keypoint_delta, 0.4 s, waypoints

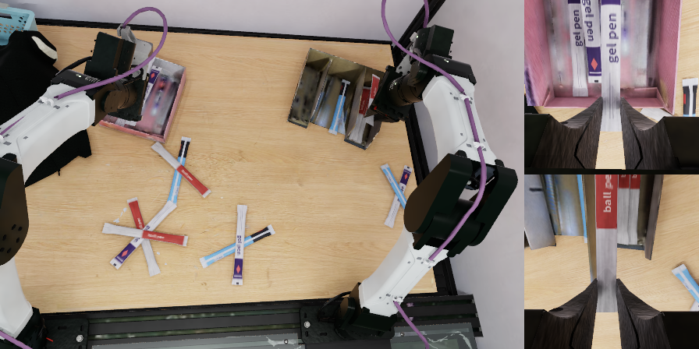R 365 721 463, -2 91 41, 92 17 -34, 17. L -169 767 454, 14 81 57, 97 0 -24, 17. Camera 853, 14 92 38, 99 -15 0

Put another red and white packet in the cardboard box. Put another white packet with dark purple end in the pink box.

R506497503521501500490495510 L501494501487499507516499500
